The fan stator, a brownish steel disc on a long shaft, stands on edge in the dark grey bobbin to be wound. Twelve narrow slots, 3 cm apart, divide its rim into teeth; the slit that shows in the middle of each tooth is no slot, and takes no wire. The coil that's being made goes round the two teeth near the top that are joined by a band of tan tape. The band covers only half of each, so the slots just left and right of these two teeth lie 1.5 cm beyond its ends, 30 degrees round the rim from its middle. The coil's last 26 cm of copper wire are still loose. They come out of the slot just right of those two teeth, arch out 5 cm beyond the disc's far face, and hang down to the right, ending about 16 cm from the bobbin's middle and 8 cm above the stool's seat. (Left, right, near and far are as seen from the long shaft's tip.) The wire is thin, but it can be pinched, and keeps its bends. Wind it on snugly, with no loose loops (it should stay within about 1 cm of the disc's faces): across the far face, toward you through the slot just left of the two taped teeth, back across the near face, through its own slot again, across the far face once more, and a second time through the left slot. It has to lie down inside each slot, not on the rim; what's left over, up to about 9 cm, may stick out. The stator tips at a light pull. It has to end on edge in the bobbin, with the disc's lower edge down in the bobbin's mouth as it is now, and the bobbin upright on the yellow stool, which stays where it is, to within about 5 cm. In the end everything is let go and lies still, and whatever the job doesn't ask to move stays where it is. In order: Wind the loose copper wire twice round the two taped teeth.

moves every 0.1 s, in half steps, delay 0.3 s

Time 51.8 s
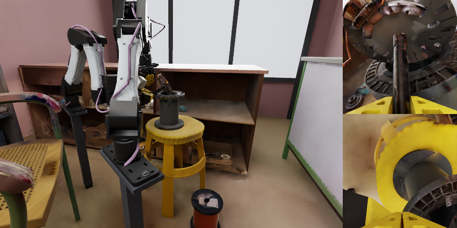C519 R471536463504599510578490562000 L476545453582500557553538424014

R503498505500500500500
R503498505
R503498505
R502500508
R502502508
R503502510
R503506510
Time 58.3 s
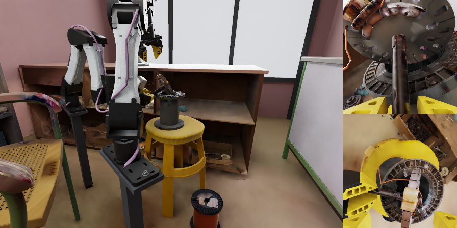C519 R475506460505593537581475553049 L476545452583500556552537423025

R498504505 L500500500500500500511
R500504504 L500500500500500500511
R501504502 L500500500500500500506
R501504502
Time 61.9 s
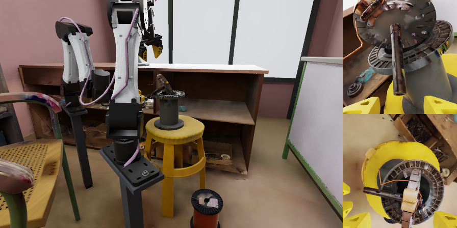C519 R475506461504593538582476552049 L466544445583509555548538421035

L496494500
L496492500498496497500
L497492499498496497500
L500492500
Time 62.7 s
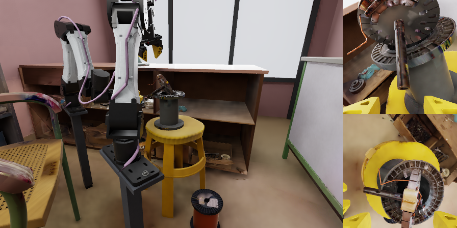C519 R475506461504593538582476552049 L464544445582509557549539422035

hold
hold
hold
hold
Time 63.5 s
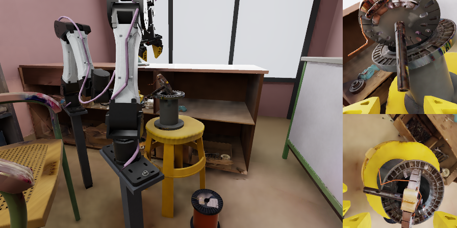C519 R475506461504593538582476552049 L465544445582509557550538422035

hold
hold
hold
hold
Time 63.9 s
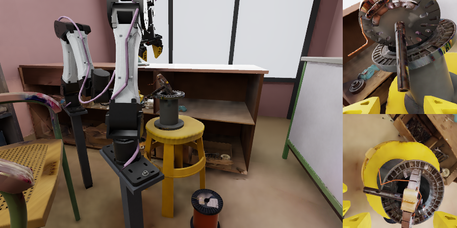C519 R475506461504593538582476552049 L465544445582509557550538422035

hold
hold
hold
hold
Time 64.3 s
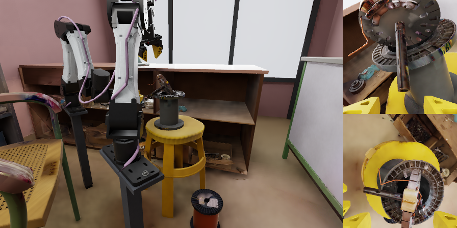C519 R476506461504593538582476552049 L465544445582509557550538422035

done
